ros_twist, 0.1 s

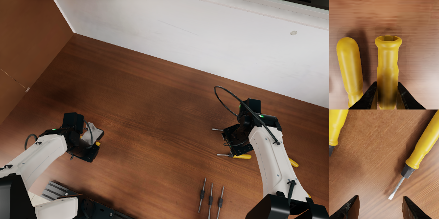R 409 -178 71, 0 0 -100, -75 -67 0, 42. L 183 338 20, 0 -1 -100, -1 -100 1, 17. Camera 164 3 771, 38 15 -91, 36 -93 0

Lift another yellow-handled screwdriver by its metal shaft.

right_twist: {linear: {x: 0.159, y: 0.021, z: -0.012}, angular: {x: 0.05, y: -0.11, z: -0.99}}
right_gripper: {position: 0.043}
left_twist: {linear: {x: 0.000, y: 0.000, z: 0.000}, angular: {x: 0.00, y: 0.00, z: 0.00}}
left_gripper: {position: 0.000}
